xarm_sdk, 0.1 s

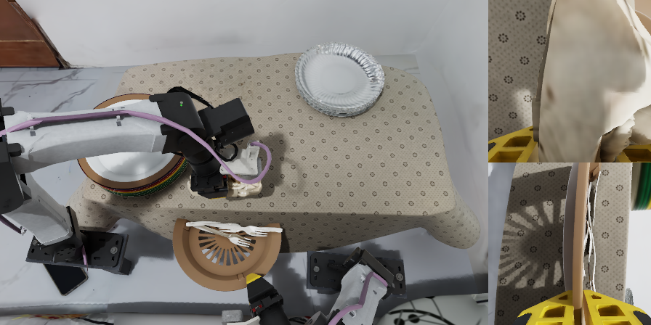R -29 -86 -36, 80 51 -32, 30 13 95, 6. L 145 0 111, -4 -20 -98, -99 -13 6, 31. Camera -113 -76 784, 42 4 -91, 9 -100 0
right.set_servo_cartesian([-28.5, -85.6, -35.6, 108.7, -3.1, 121.7])
right.set_gripper_position(50)
left.set_servo_cartesian([145.1, 0.3, 110.7, 176.3, -10.8, -81.5])
left.set_gripper_position(282)

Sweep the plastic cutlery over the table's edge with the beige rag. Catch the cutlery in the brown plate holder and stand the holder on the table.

right.set_servo_cartesian([-28.7, -85.4, -35.8, 108.7, -3.2, 121.7])
right.set_gripper_position(0)
left.set_servo_cartesian([198.6, 18.4, 176.1, 179.7, -14.1, -76.5])
left.set_gripper_position(0)
